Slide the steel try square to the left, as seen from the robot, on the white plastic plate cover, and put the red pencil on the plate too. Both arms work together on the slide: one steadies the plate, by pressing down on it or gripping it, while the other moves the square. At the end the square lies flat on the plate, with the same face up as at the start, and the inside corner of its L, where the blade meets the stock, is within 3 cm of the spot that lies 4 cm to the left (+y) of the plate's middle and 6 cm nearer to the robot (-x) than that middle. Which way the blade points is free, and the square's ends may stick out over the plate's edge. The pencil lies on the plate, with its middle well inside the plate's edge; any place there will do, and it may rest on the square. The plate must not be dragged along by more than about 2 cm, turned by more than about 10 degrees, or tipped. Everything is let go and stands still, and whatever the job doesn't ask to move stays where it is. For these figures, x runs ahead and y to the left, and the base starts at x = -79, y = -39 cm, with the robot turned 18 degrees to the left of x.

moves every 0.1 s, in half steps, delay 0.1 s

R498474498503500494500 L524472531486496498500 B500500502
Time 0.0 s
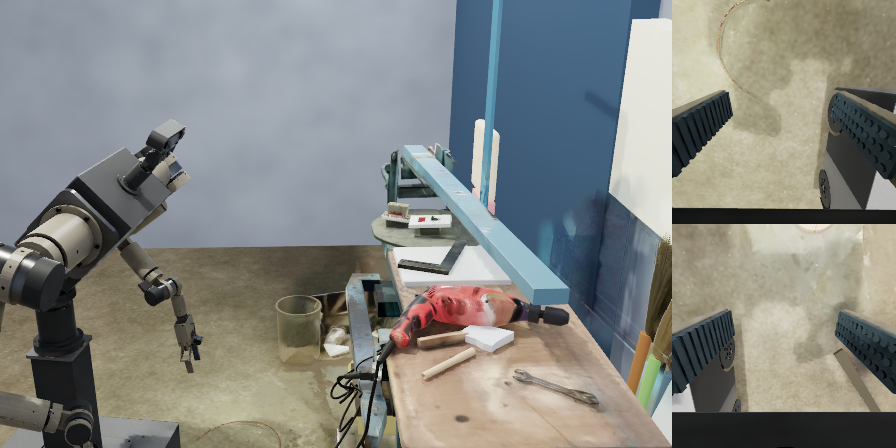C519 R368824598514599495488496401076e296719601 L377833818516599498490499401076e316713833

R498448498505498489500 L547444562473490497500
R496442497505498489500e459464449 L554438574476492499500
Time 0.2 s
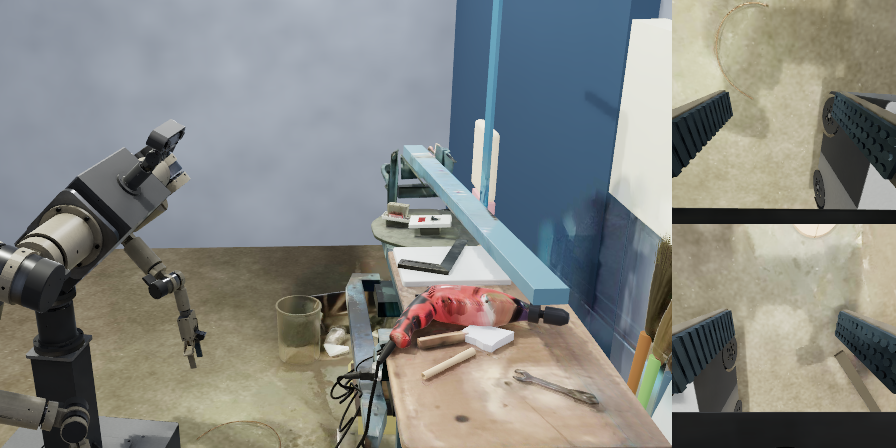C519 R368818598518598497488499401076e293716599 L382827824517598488495488401076e319710845

R496442497506498487500e459456437 L556438571480496501500
R493442493506498487500 L557438563484500502500
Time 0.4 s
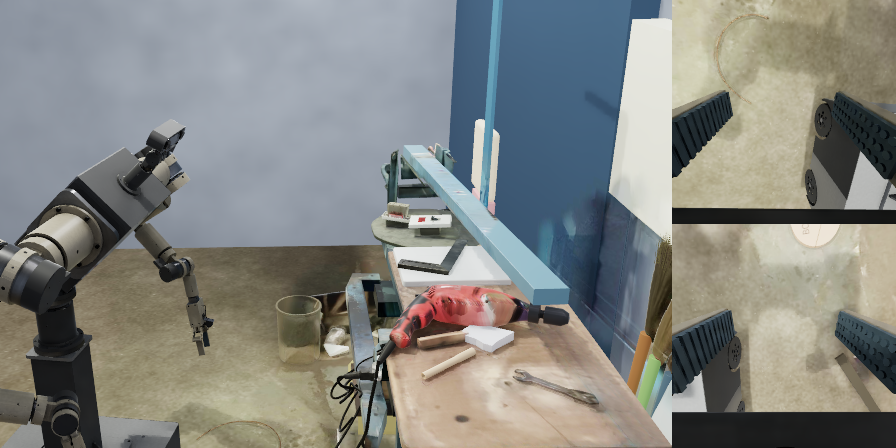C519 R368811597524597499489502401076e289712594 L388820832517596479497480402076e325704861

R493442493509498489500 L556438557486500504500
R493442493509498489500e466446440 L555438547488502504500
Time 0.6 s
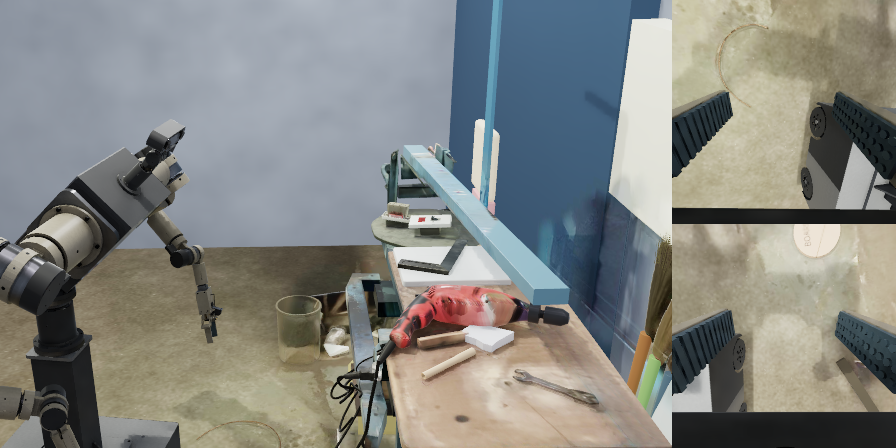C519 R368805597528596503490506401076e284707588 L395813838516595474498473404076e334697874

R495442491508498487500e469438435 L554438539491506505500
R493442491508496487500 L554438529493508505500
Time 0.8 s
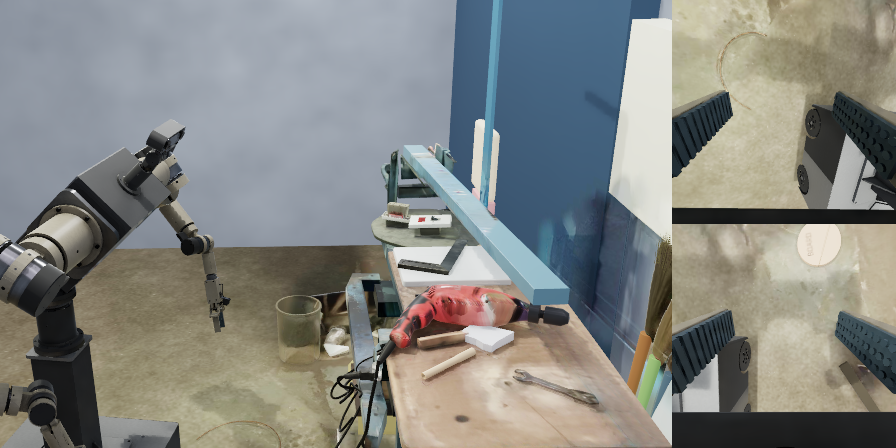C519 R368798596533594506491510401076e281700583 L400806842514594469498469405076e344689883

R492442489509496489500 L555438521495510505500
R494442489511496489500e482428442 L552438509495510507500
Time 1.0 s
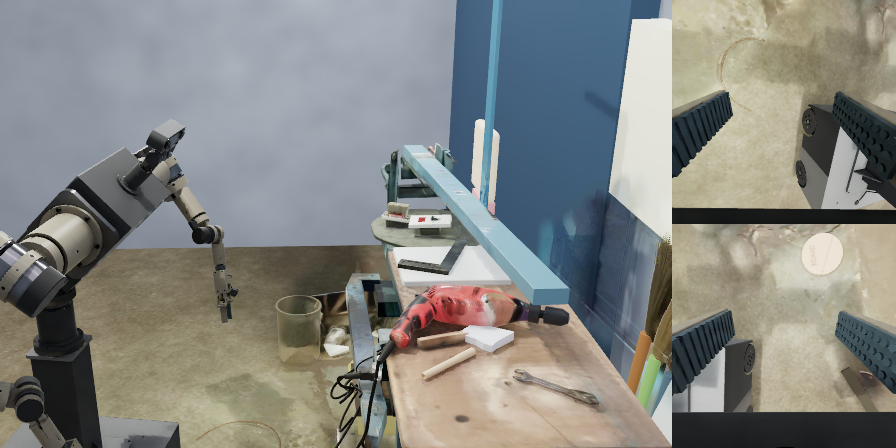C519 R367791595538592510493514401076e278693577 L406799844511593466495466406076e354681888

R494442489511496489500e488420437 L551440501495510505500
R492444489511494489500 L552440493495512505500
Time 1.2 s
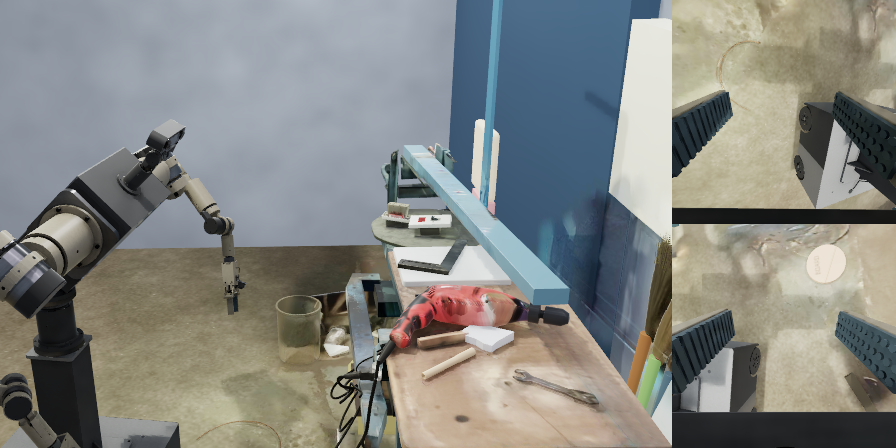C519 R367784594542589515495519402076e276685572 L412793844507593464493464407076e361676890

R496442488513492488500 L551438487497514504500e557468505
R496442488513492490500e514410436 L552436479496514503500
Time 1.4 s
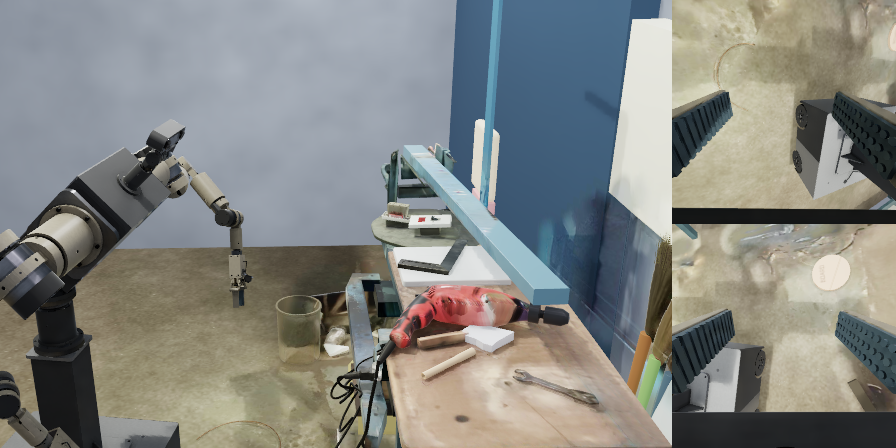C519 R367778593546586521499524403076e276675565 L417786843503592462489462408076e368673891

R498444488515492492500 L549438473496514503500
R501444490515490492500 L548438465498514502500
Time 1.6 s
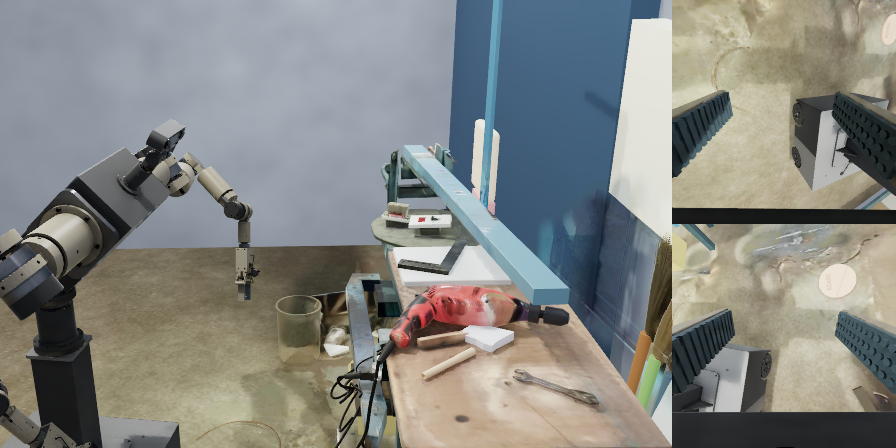C519 R367771592549583528503530405076e278665558 L422779839500592460485460409076e374669891

R505442489515488492500 L545438460498514502500
R511444494517488494500 L543438456498514500500
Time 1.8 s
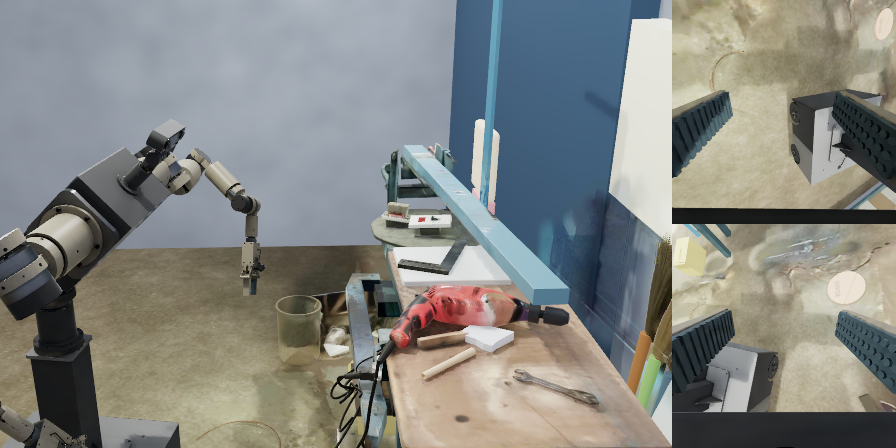C519 R368764591551579535508536407076e284656551 L427772835496591459481459411076e382664890

R514444498516486496500 L542438452498514500500
R521444503516484498500 L539438446498514500500
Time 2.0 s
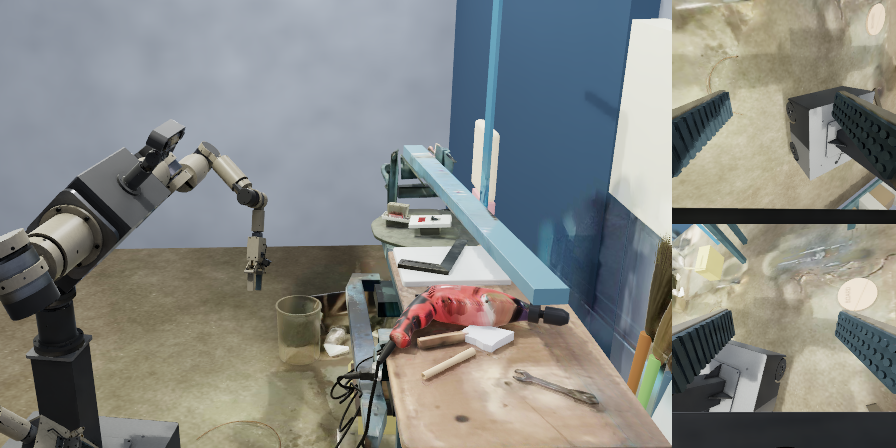C519 R370758591550575543514542410076e292647545 L431765829494591458476458412076e391656888

R525444509516484498500 L537438447500516498500
R530444516514484500500 L537438441500516498500
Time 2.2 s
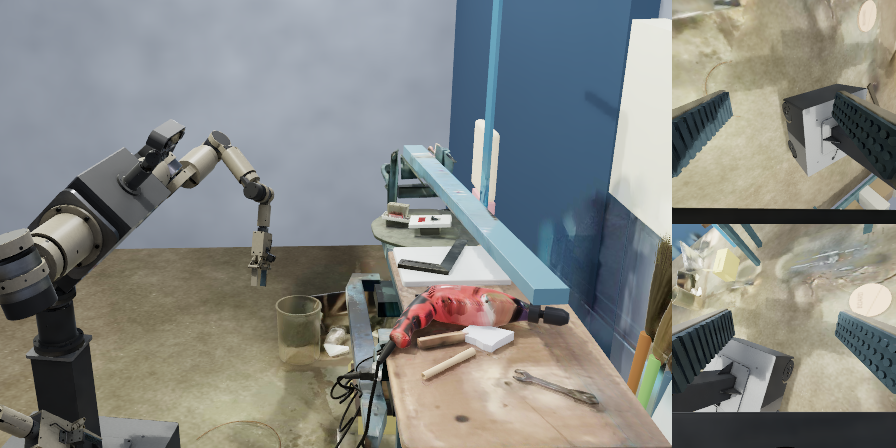C519 R373751592549571551520548414076e302639540 L436758823492590458471458414076e400647883

R537444521512484502500 L536440435500514498500
R544444528512482502500 L531440431499514496500
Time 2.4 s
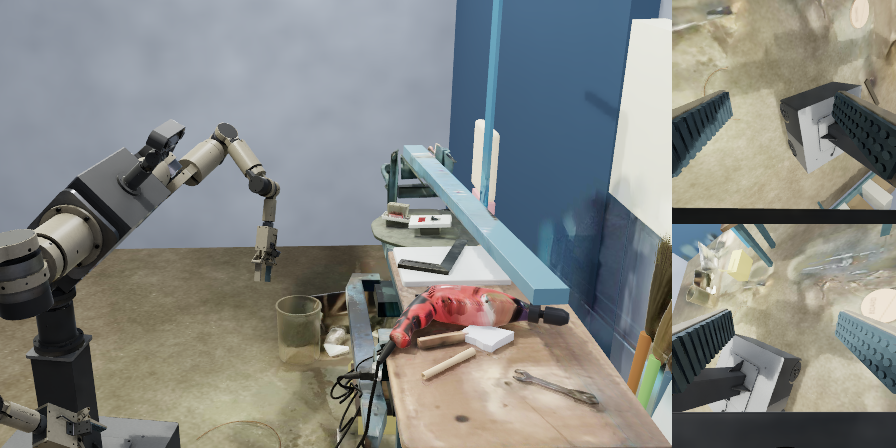C519 R378744595545569557525552418076e312634537 L440751815491590458467457416076e406640878

R547444534510482503500 L531440429499514496500
R552444542508484501500e539484493 L530440425499512496500
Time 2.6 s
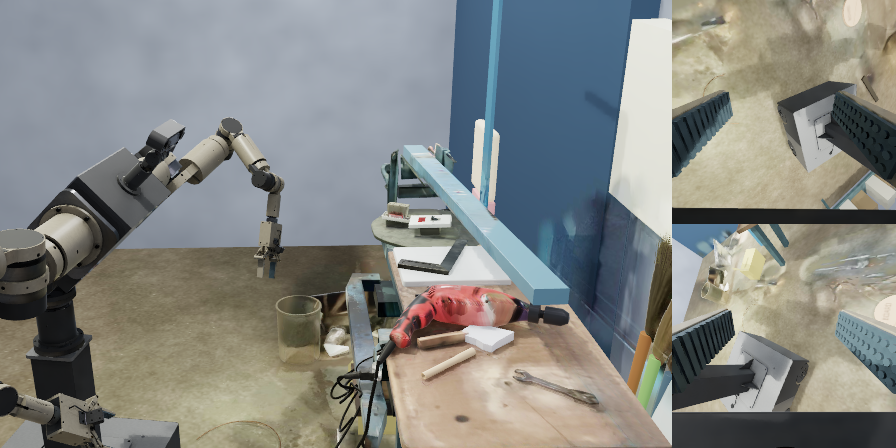C519 R383738599540566563530556423076e319630536 L443744807490590458462458418076e411634873

R556442545506486501500e533492494 L528440424499512494500
R559440549502486502500 L528438422499510492500
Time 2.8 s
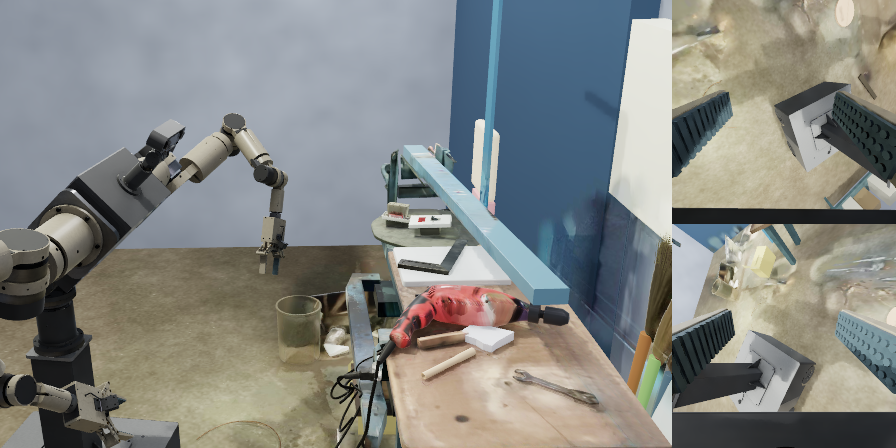C519 R389731604536565567534558426076e324629535 L446737799490590458457458420076e415630867

R561442551500486502500 L528438420499510492500
R564442554500488500500 L526440418499510490500
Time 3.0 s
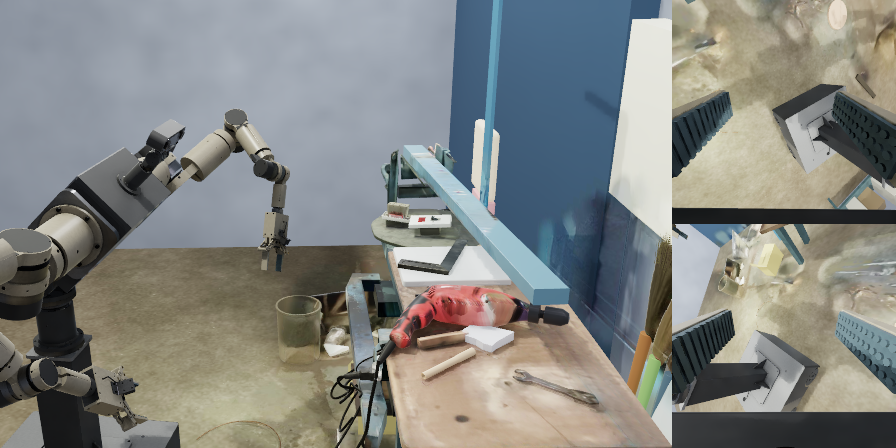C519 R396725610531565569537559428076e329628534 L450730790491590458453459422076e418625861

R564440560500488498500 L523440414499508490500
R563440562498488498500 L523438414500508488500
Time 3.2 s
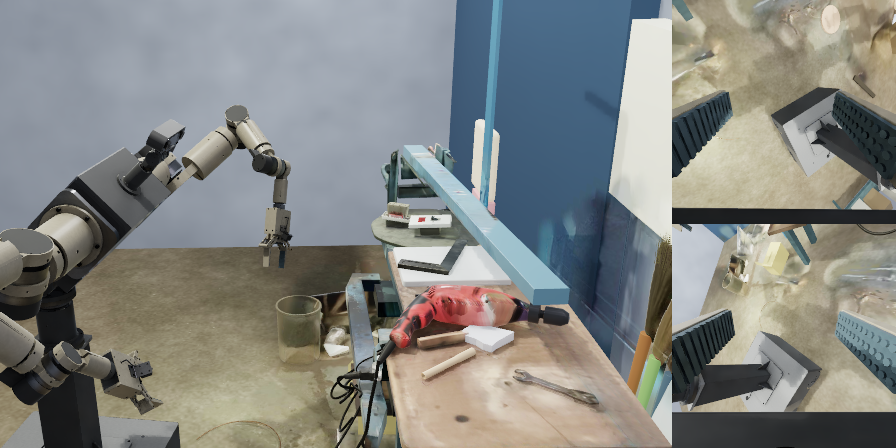C519 R403719616528565570540558430076e335629533 L452723780493590457449460424076e420621855

R565440562494490497500 L521440415500508486500
R567440564491490495487 L519440413498506486500e509470446
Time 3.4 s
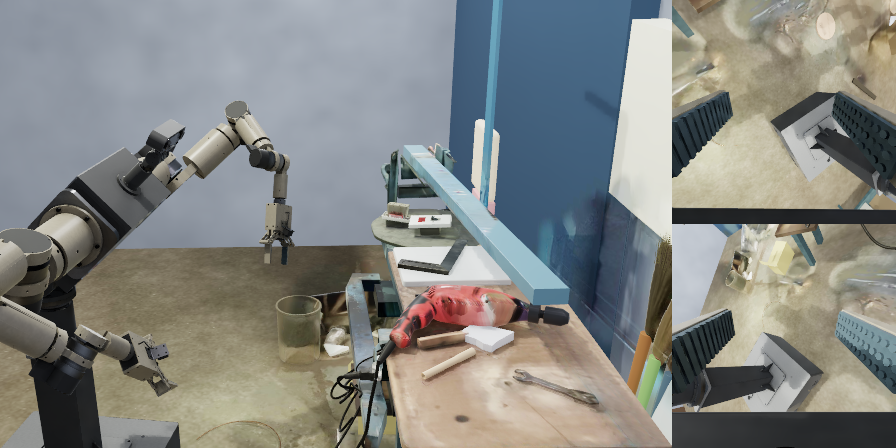C519 R410712623526567570543557430076e343630534 L455716771497591458445463425076e421616848

R565438566491490495487 L519438411500506486500e505470443
R563438568491492493478e586446543 L516438411500504484494
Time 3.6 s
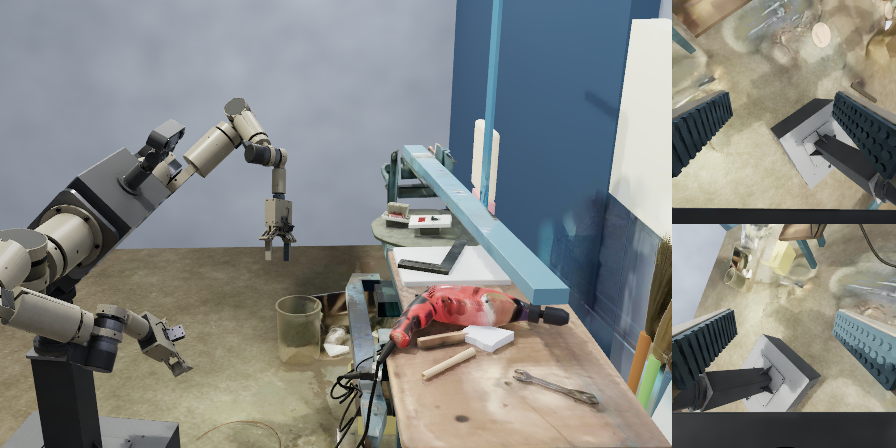C519 R417706630524569568546554429065e352628536 L457709761501590457441466426076e421612842

R563438568489494491485e582430556 L515440411500502482494
R561440567487494490478 L515440411500502482492
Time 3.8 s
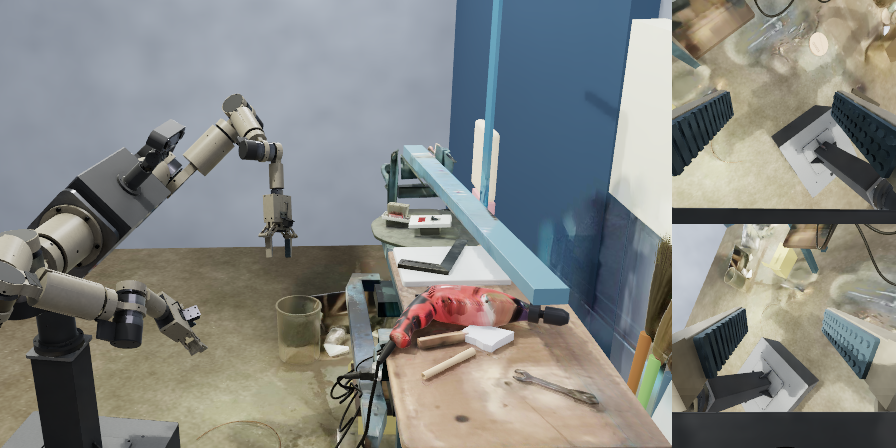C519 R424699638525571566549549428052e361622542 L459702751507590457439470427071e421608834

R562440571486496488485 L515440411499502480495
R560442571484496486479 L511440412499500478494
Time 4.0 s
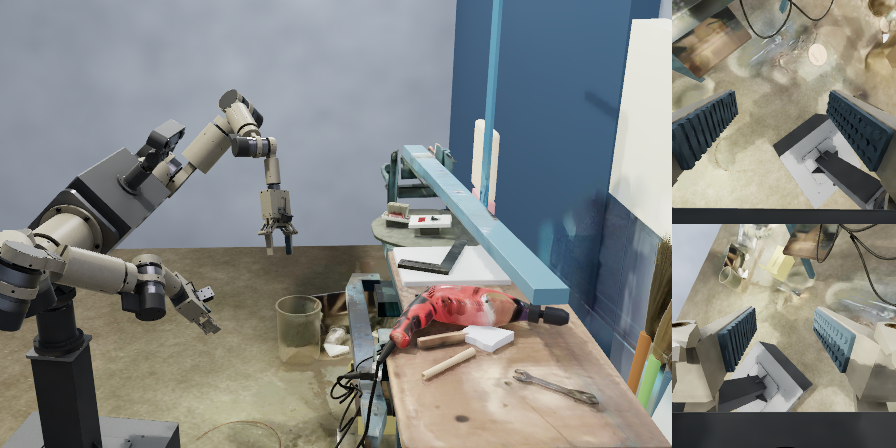C519 R431692645527573562552543426039e369614549 L461695741514589456436474427068e418603826

R560440571484496486486 L509438412499498478500
R558440571482498484479 L509438414499496476494
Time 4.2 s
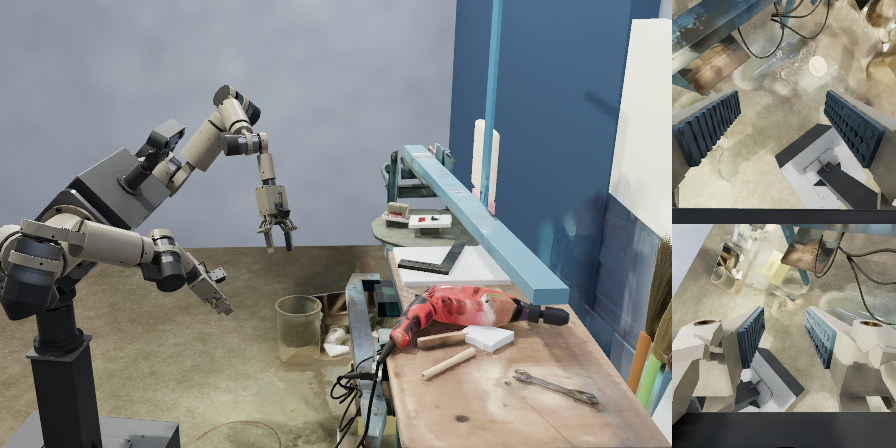C519 R438686653530576558555536425027e375607559 L462688731522587456435479427065e414598818

R556440571482500482485e521420612 L507440414499496474500
R556440571481500480479e508424620 L507438416498494472494e447470422
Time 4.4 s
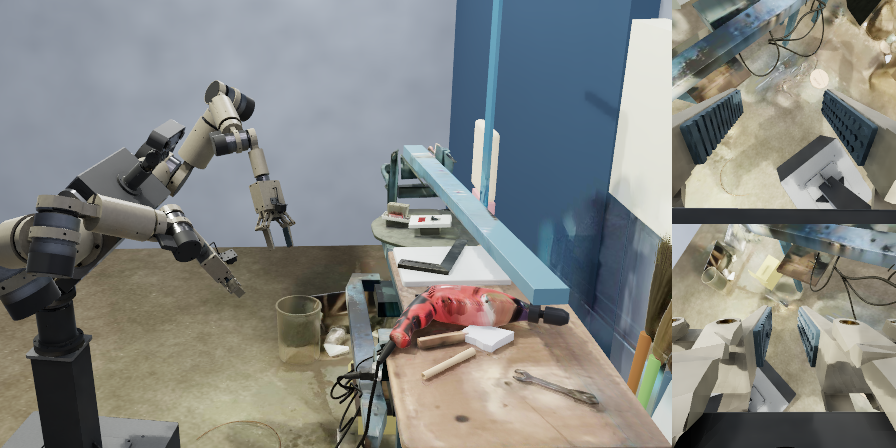C519 R444679661535577553557527422014e377598571 L463682721531584456435485426061e409594809

R556442569479500477486 L505438417498492470500e439474419
R554440572477502475495 L501440417498492470500
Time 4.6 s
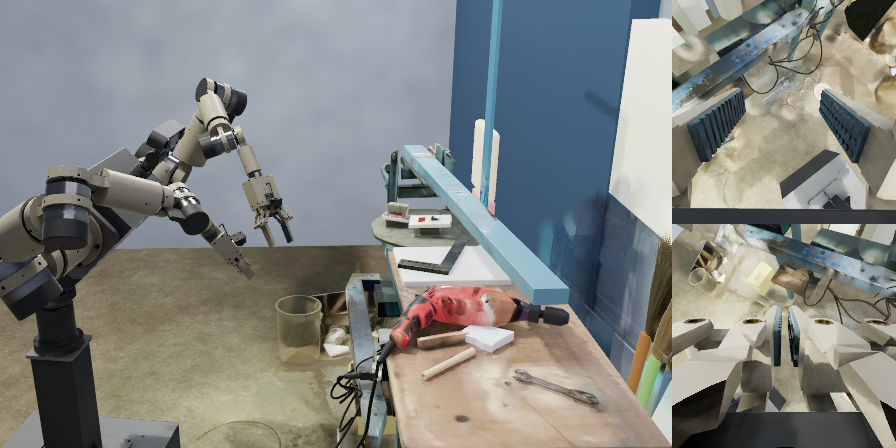C519 R451673669542578546559515420000e378591585 L464674712542579456436492424058e402591800

R552440572476502473500 L501438419498490468500
R528466541488500485500 L500466458500494482500
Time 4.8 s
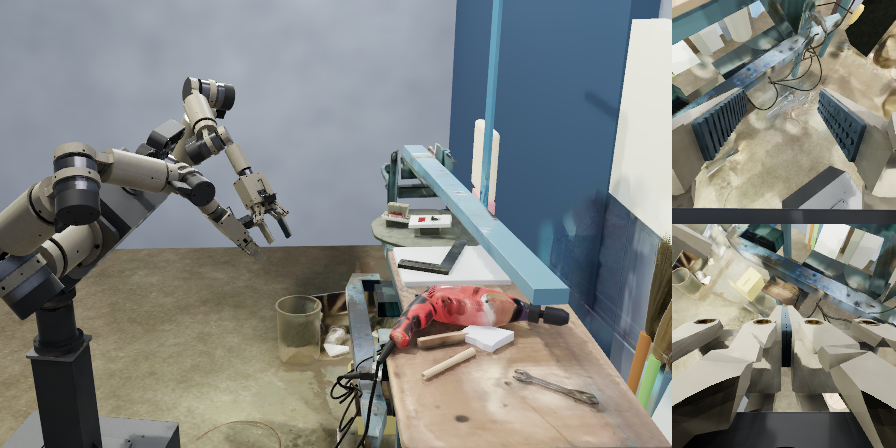C519 R457666677551577539559502419000e377587596 L464667702553573457438498421058e394589791

R503494510 L501494494
hold
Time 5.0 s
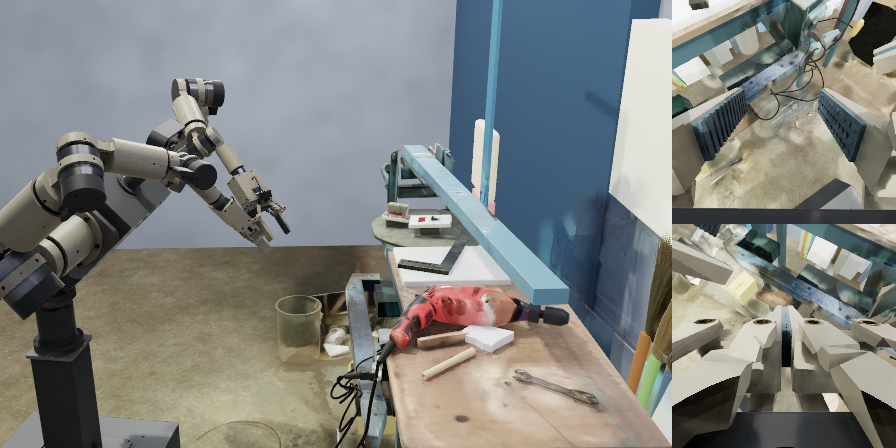C519 R458665678552577538559500419000e376585600 L464666701555572457439500421058e391589788

hold
hold
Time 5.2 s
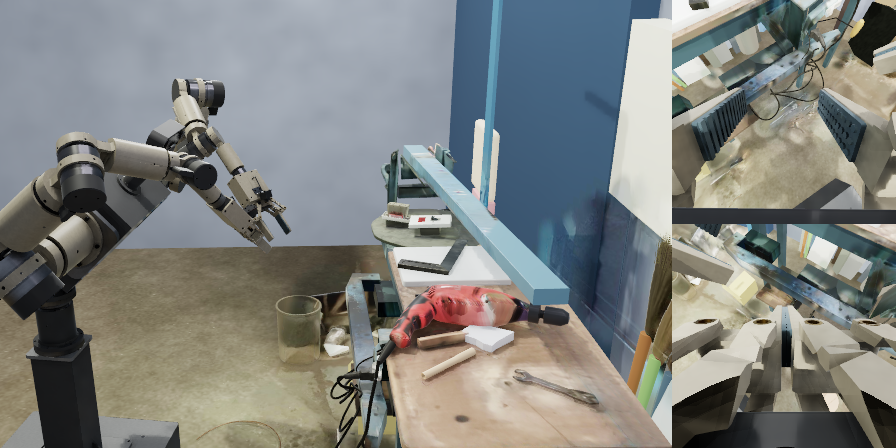C519 R458665678552577538559500419000e376585600 L464666701555572457439500421058e391589788

B505500500
B510500500
B515500500
B519501500
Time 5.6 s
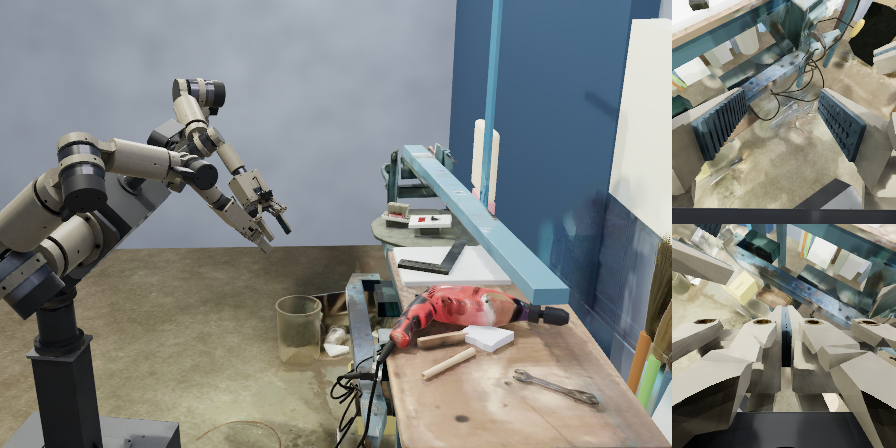C519 R459665678552577538559500419000e377585600 L465666701555572457439500421058e393589788

B520501500
B520501500
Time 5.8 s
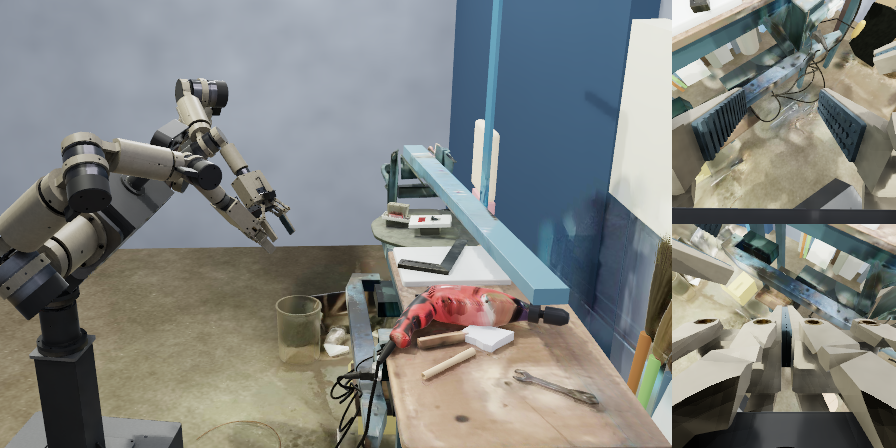C519 R461665677552577538559500419000e380585600 L468666701555572457439500421058e395589788

B520501500
B519502500
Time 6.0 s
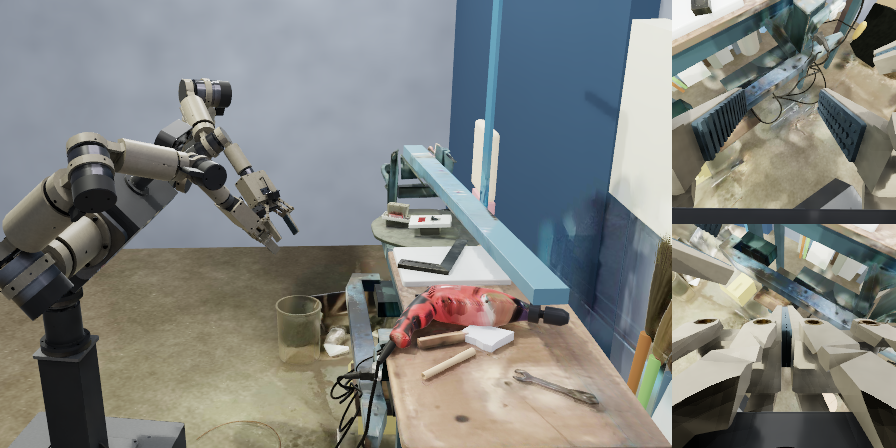C519 R464665677552577538559500419000e382585600 L470666701555572457439500421058e398589787

B519502500
B519502500
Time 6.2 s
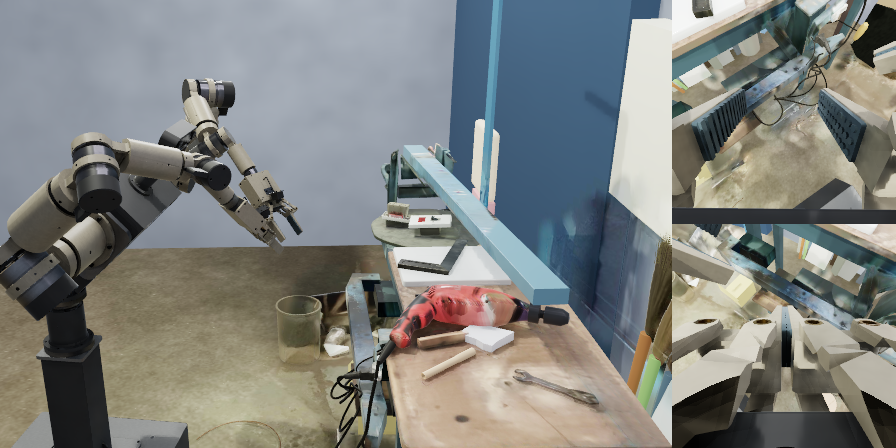C519 R466665677552577538559500419000e385585599 L473666700555572457439500421058e400589787

B520502500
B520502500
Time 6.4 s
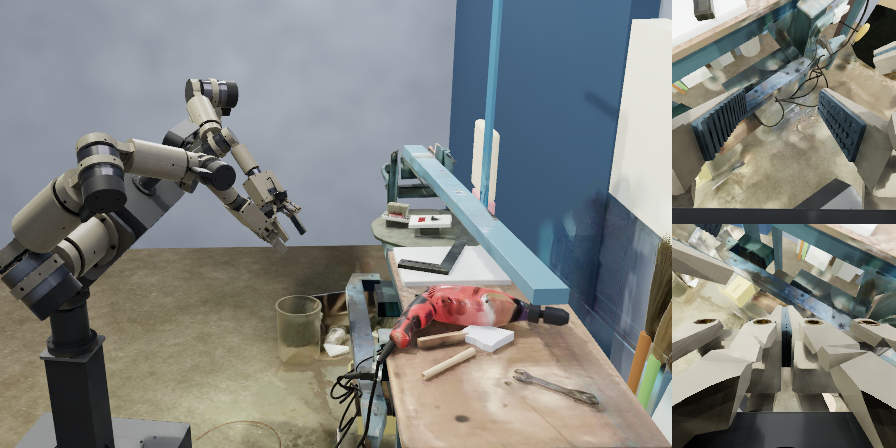C519 R469665677552577538559500419000e387585599 L475666700555572457439500421058e402589787

B520502500
B520502500
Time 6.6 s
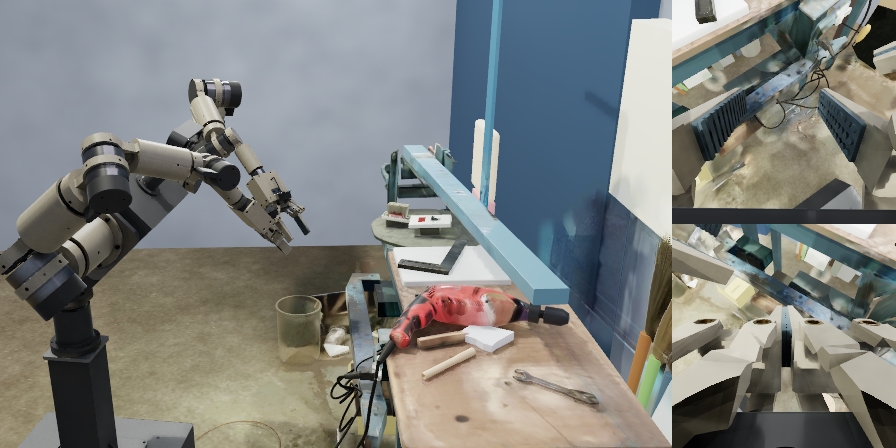C519 R471665676552577538559500419000e390585599 L478666700555572457439500421058e405589786

B520502500
B520502500
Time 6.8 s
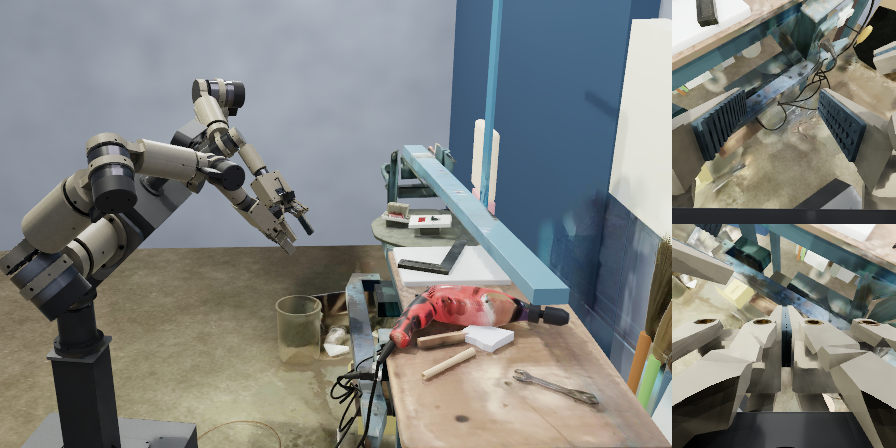C519 R474665676552577538559500419000e392585599 L480666700555572457439500421058e407589786

B520502500
B519503500
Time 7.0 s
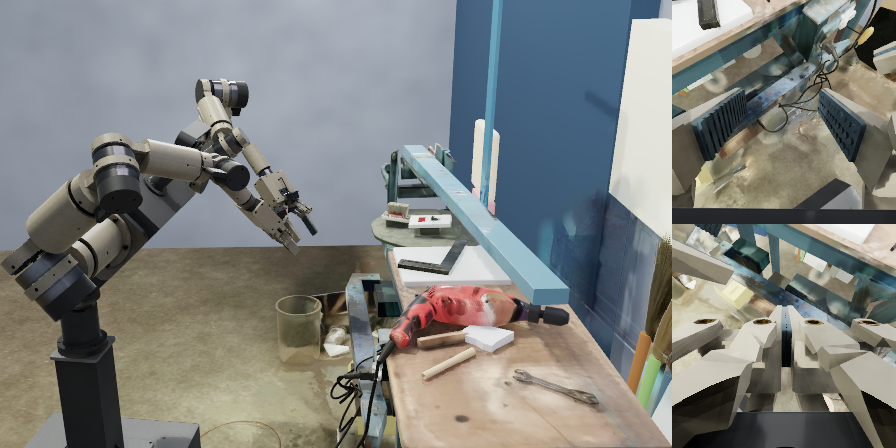C519 R476665676552577538559500419000e395585598 L483666699555572457439500421058e410589786

B519503500
B519503500
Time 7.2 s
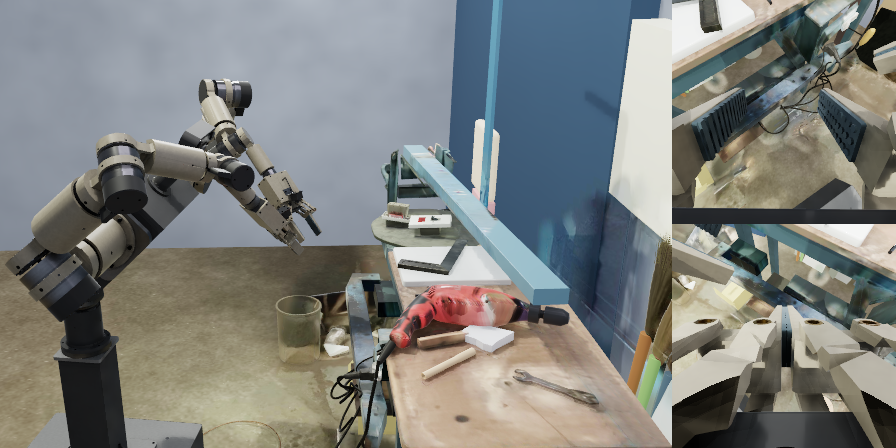C519 R478665676552577538559500419000e397585598 L485666699555572457439500421058e412589786

B519502500
B520502500
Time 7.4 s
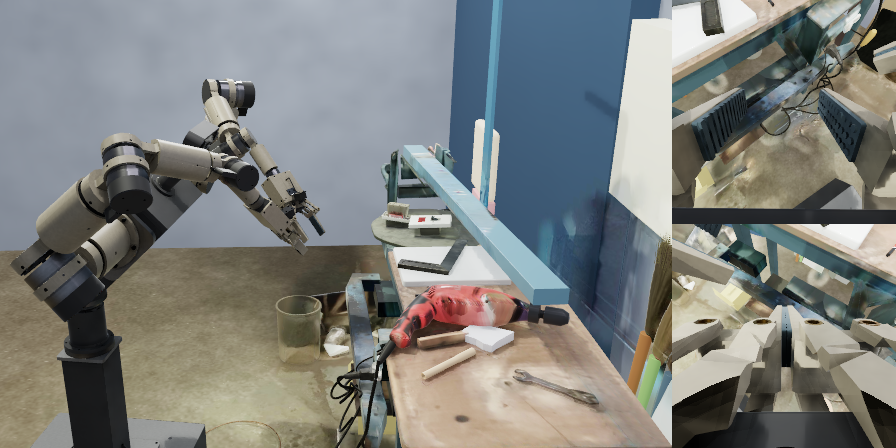C519 R481665676552577538559500419000e399585598 L487666699555572457439500421058e415589786

B520502500
B520502500
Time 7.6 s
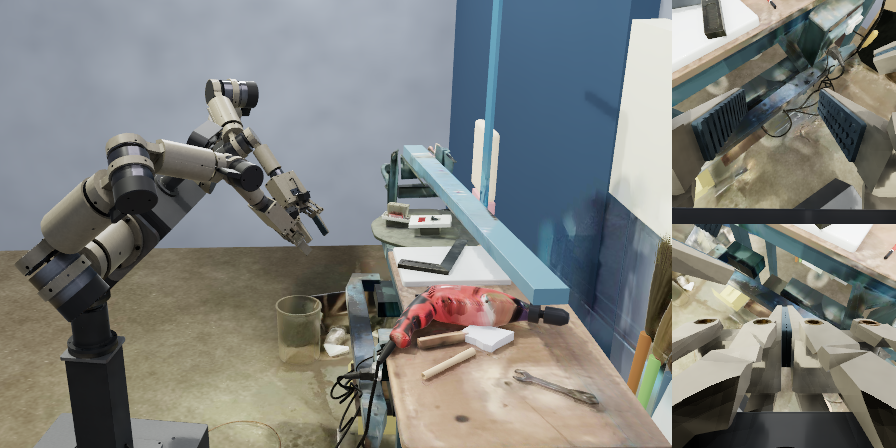C519 R483665675552577538559500419000e402585598 L490666699555572457439500421058e417589785

B520502500
B520502500
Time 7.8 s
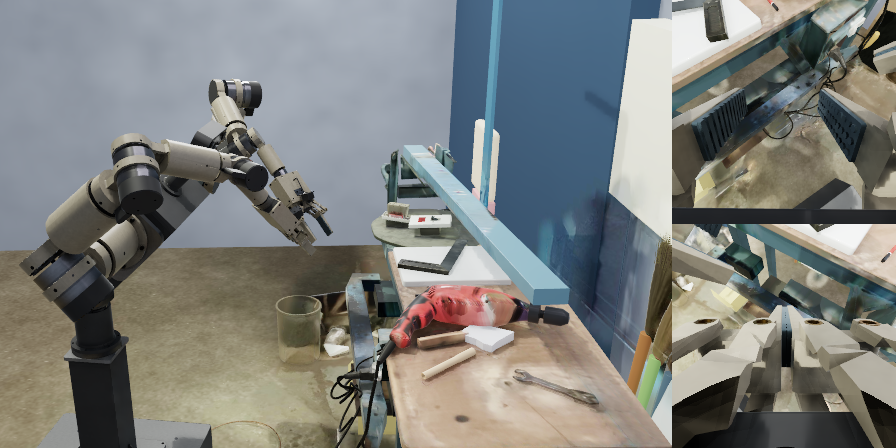C519 R486665675552577538559500419000e404585598 L492666699555572457439500421058e420589785

B520502500
B519502500
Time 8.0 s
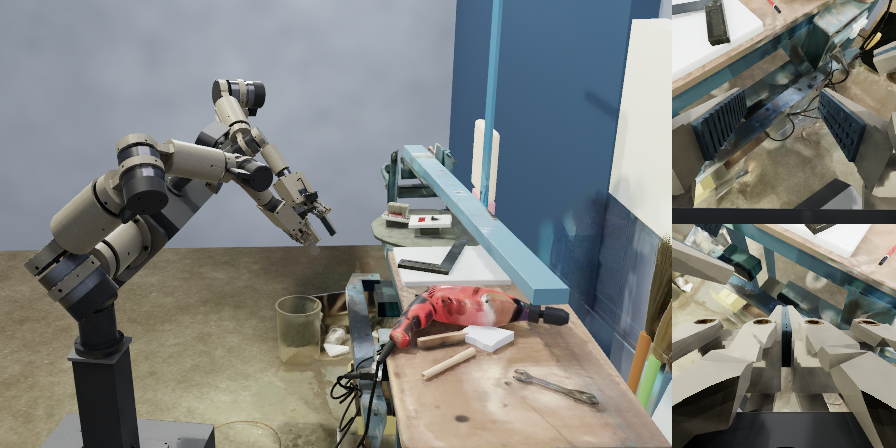C519 R488665675552577538559500419000e407585597 L495666698555572457439500421058e422589785

B519503500
B519503500
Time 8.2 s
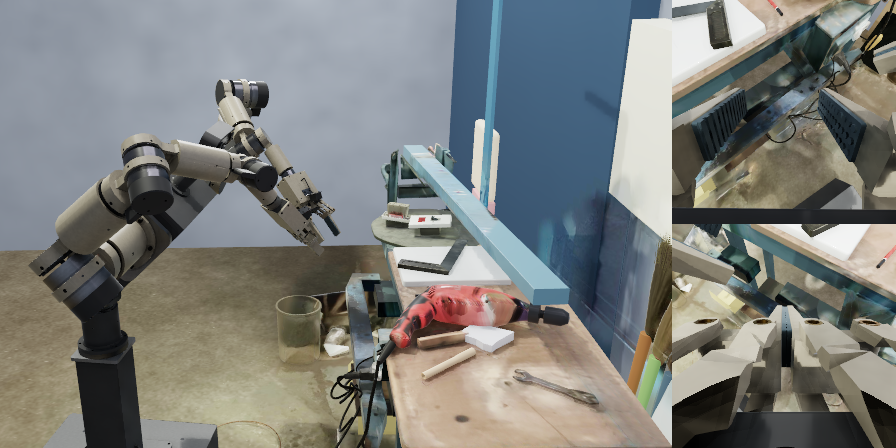C519 R491665675552577538559500419000e409585597 L497666698555572457439500421058e424589785

B520503500
B520502500
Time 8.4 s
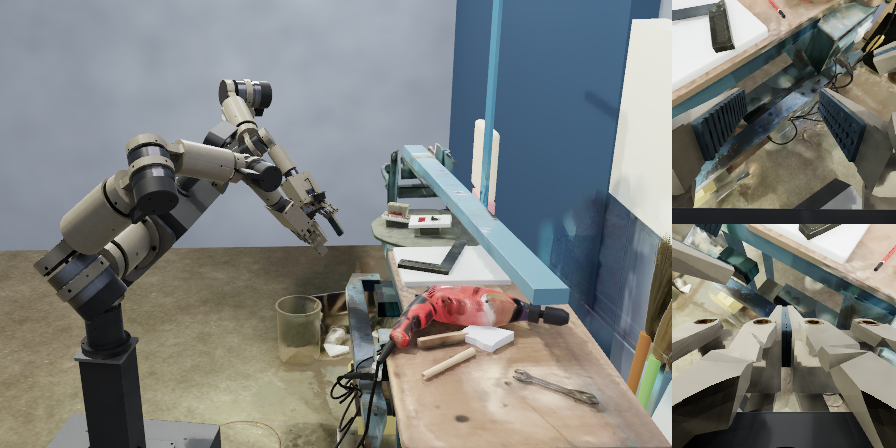C519 R493665675552577538559500419000e412585597 L500666698555572457439500421058e427589785

B520502500
B520502500
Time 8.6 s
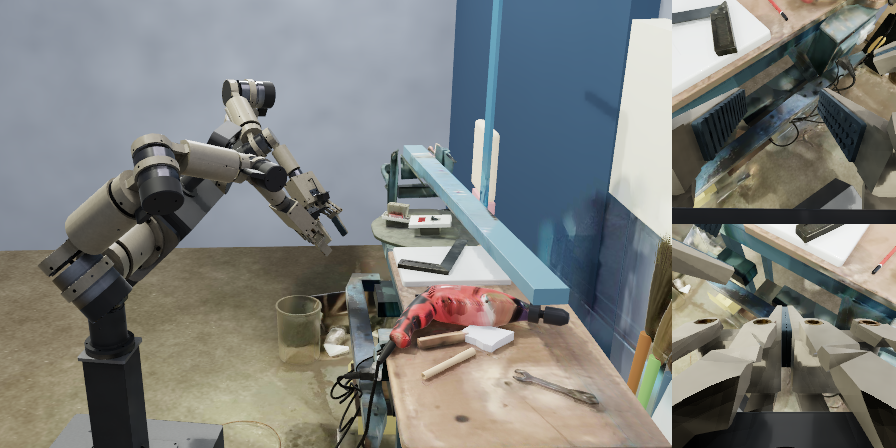C519 R496665674552577538559500419000e414585597 L502666698555572457439500421058e429589784

B520502500
B520502500
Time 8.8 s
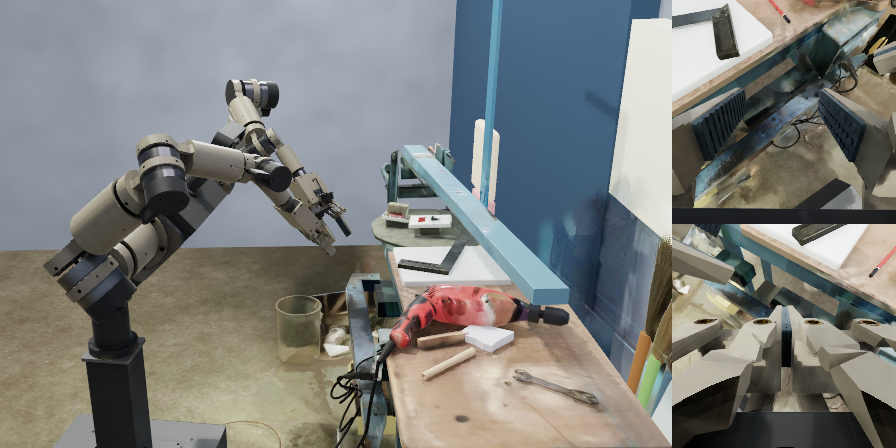C519 R498665674552577538559500419000e417585596 L505666698555572457439500421058e432589784

B519502500
B519502500
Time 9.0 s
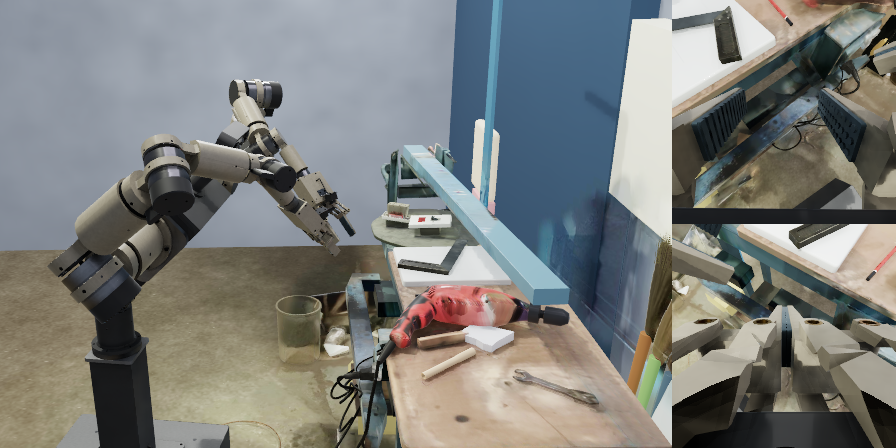C519 R501665674552577538559500419000e419585596 L507666697555572457439500421058e434589784

B519503500
B520503500
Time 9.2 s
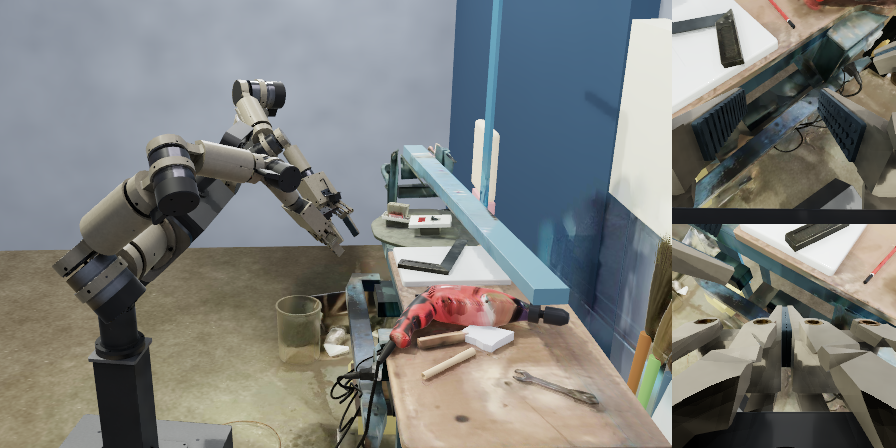C519 R503665674552577538559500419000e421585596 L509666697555572457439500421058e437589784

B520503500
B520502500
